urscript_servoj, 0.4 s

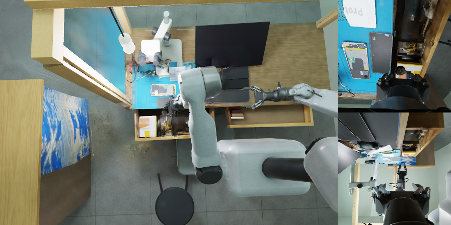R joints 45 20 -119 112 -112 -33 37, 308 -41 184, 0 99 -17, -100 0 0, 89. L joints 112 81 -26 -125 -81 30 9, 254 380 50, -12 42 -90, -99 -12 8, 35. Camera 144 357 1164, 10 0 -100, -3 -100 0
servoj([0.7866, 0.3572, -2.0762, 1.9536, -1.9486, -0.5812, 0.6542]) # right
rq_move(1) # right
servoj([1.9524, 1.4100, -0.4524, -2.1742, -1.4217, 0.5305, 0.1530]) # left
rq_move(155) # left

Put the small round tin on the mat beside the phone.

servoj([1.9362, 1.3754, -0.3495, -2.0671, -1.1810, 0.4270, 0.2510]) # left
rq_move(173) # left
